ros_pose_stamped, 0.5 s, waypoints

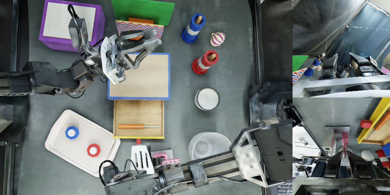R -150 -63 96, 5 -49 -87, 99 10 -1, 10. L 161 -30 277, 40 -85 35, -74 -7 67, 40. Camera -5 -1 700, 8 -3 -100, 0 -100 3
right_pose: {position: {x: -0.1498, y: -0.0632, z: 0.0965}, orientation: {x: 0.647, y: 0.719, z: -0.172, w: 0.186}}
right_gripper: {position: 0.0105}
left_pose: {position: {x: 0.1611, y: -0.0303, z: 0.2773}, orientation: {x: 0.563, y: -0.096, z: 0.469, w: 0.673}}
left_gripper: {position: 0.0396}

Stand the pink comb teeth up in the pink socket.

right_pose: {position: {x: -0.1493, y: -0.0651, z: 0.1067}, orientation: {x: 0.645, y: 0.719, z: -0.173, w: 0.192}}
right_gripper: {position: 0.0000}
left_pose: {position: {x: 0.1613, y: -0.0304, z: 0.2775}, orientation: {x: 0.563, y: -0.096, z: 0.469, w: 0.673}}
left_gripper: {position: 0.0401}
